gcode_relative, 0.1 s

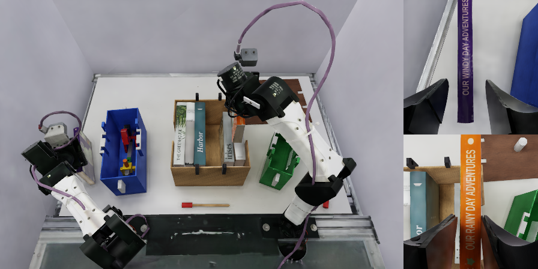R 321 -108 360, 81 -8 -58, -6 -100 5, 27. L 220 458 163, 78 24 -58, 30 -95 0, 49. Camera -162 15 944, 51 -1 -86, -1 -100 0

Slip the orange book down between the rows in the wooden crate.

T1 G91 G1 X-1.4 Y9.0 Z-1.5 A0.0 B-0.4 C0.5 S0.0
T2 G91 G1 X0.0 Y0.0 Z0.0 A0.0 B0.0 C0.0 S48.9
